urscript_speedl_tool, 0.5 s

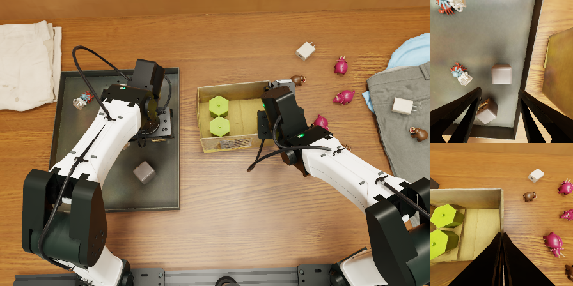R 137 809 372, -4 75 66, 100 -1 7, 4. L -156 818 330, -2 98 18, 100 0 8, 63. Camera 898, -1 94 34, 100 1 0

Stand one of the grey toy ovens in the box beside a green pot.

speedl(in_tool([0.000, 0.001, 0.000, 0.00, 0.00, 0.00]), a=5) # right
rq_move(255) # right
speedl(in_tool([0.009, 0.002, 0.053, 0.01, 0.01, -0.05]), a=5) # left
rq_move(94) # left
